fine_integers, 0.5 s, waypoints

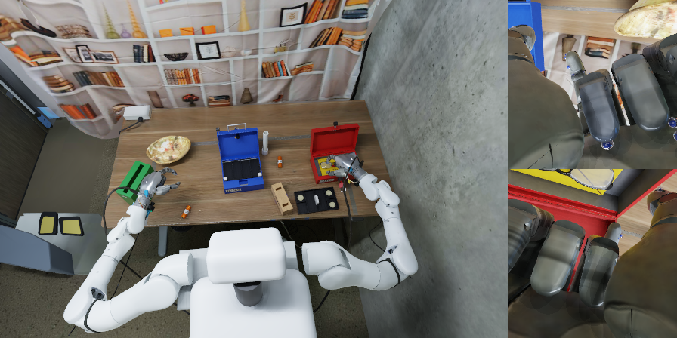R 496 -418 113, 23 32 -92, -97 17 -18, 36, tips -57 -137 236, -55 -181 235, -27 -142 136, -6 -143 132, 16 -145 129. L 457 307 185, 32 -65 -69, 93 35 11, 36, tips -50 146 227, -49 192 228, -21 153 127, 0 156 123, 20 157 118. Camera -143 -14 1345, 47 -3 -88, -8 -100 -1
49574,-41790,11303,-18040,20699,1279,3553,-5694,-13732,23634,-5502,-18106,23512,-2666,-14192,13647,-569,-14345,13215,1582,-14524,12852,45749,30692,18538,14049,19266,-4671,3552,-5020,14648,22714,-4896,19187,22796,-2142,15310,12749,-42,15585,12312,2024,15728,11825

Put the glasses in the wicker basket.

49550,-47839,9657,-20916,21308,-2260,3869,-5694,-13736,23633,-5499,-18099,23511,-2664,-14187,13654,-569,-14346,13215,1582,-14525,12852,45756,30679,18541,14060,19259,-4686,3777,-5015,14669,22709,-4881,19146,22789,-2143,15311,12748,-41,15584,12314,2024,15728,11824
